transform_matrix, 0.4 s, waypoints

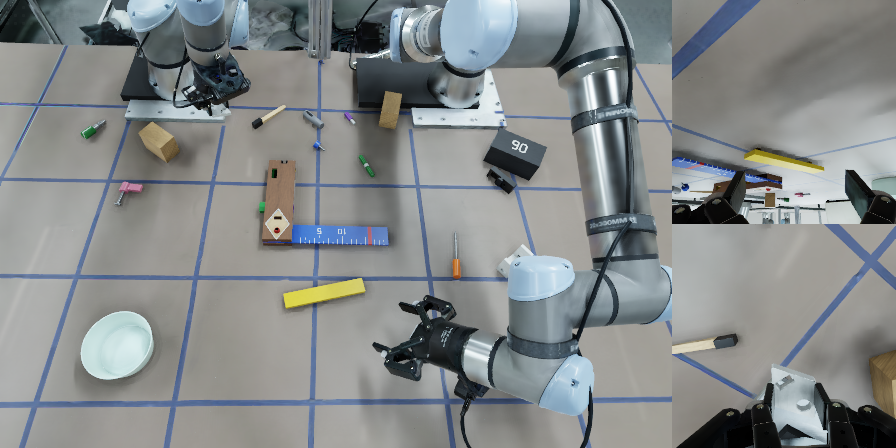R 162 -237 96, -17 -12 -98, 60 -80 0, 39. L 670 130 65, -44 -62 -64, 81 -58 0, 87. Camera 891 -2 803, -51 5 -86, 1 100 5
right matrix: 0.783 0.598 -0.168 0.162 0.585 -0.801 -0.123 -0.237 -0.209 -0.002 -0.978 0.096; gripper: 0.039
left matrix: 0.378 0.813 -0.442 0.670 0.522 -0.582 -0.624 0.130 -0.765 0.005 -0.644 0.065; gripper: 0.087

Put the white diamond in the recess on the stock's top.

right matrix: 0.446 0.890 -0.091 0.232 0.880 -0.455 -0.135 -0.215 -0.162 -0.020 -0.987 0.109; gripper: 0.000
left matrix: 0.378 0.814 -0.442 0.670 0.522 -0.581 -0.624 0.130 -0.765 0.005 -0.644 0.064; gripper: 0.088
